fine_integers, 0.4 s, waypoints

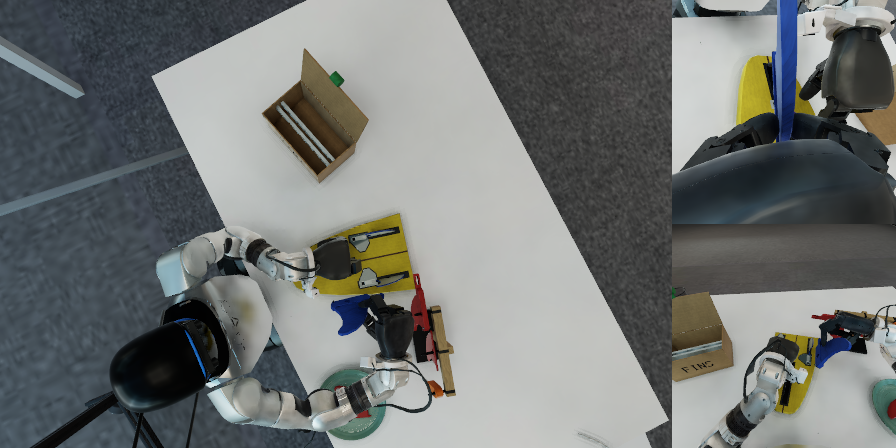R 295 -91 156, -46 65 -60, 41 76 51, 6, tips -21 74 119, -20 96 119, -53 48 55. L 282 20 73, 1 -10 -100, 85 -52 6, 32, tips 25 60 122, 29 109 118, 58 47 55. Camera 298 64 1049, 2 4 -100, 92 -40 0
29502,-9101,15559,-3134,-23528,-8709,612,-2056,7449,11912,-2043,9564,11950,-5345,4760,5494,28239,1964,7257,26676,14836,-589,3242,2545,6008,12168,2902,10875,11844,5805,4696,5539

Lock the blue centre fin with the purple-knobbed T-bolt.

29754,-9272,16208,-3104,-23659,-8887,0,-2056,7449,11912,-2053,9598,11962,-5342,4761,5484,28673,1057,7194,27475,15056,-144,3766,2529,6063,12161,2876,10787,11829,5803,4696,5532
